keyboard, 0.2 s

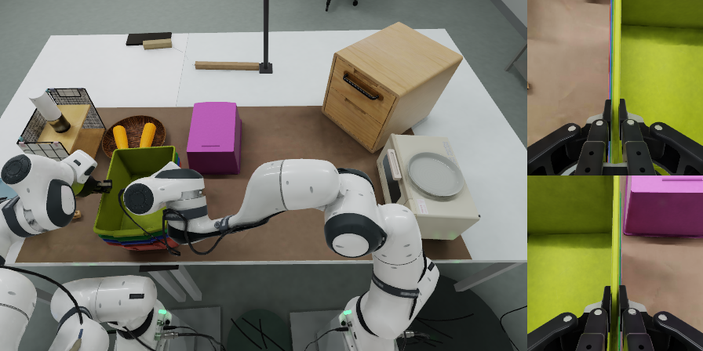R -303 857 546, -11 79 60, 99 6 9, 10. L -515 859 525, 6 91 40, 99 -10 9, 10. Camera 1078, 0 83 56, 100 0 0

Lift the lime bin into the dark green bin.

R> z24 L> f1 z24
